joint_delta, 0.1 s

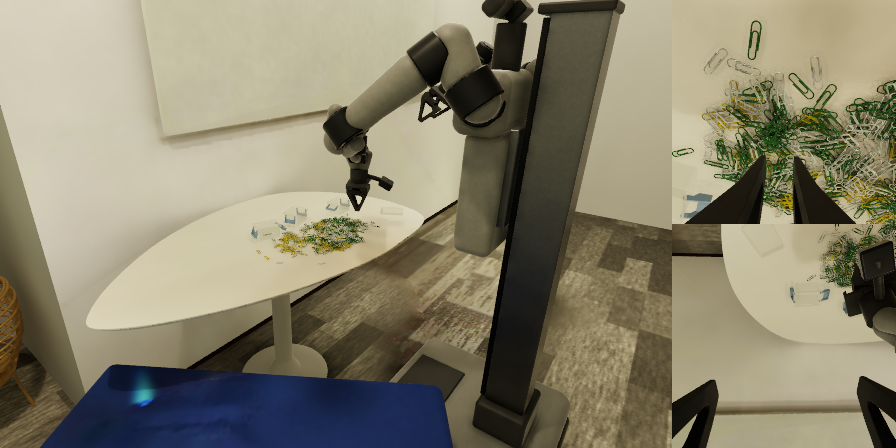R joints 45 77 109 -142 23 -68 -92, 275 -243 360, 57 1 -82, -3 100 -1, 90. L joints -51 15 -73 -87 -39 0 -72, 420 -81 76, 6 -5 -100, -41 91 -7, 16. Camera -319 979 540, 57 -73 -38, -79 -62 0

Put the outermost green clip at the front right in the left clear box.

L504453484522491484480501
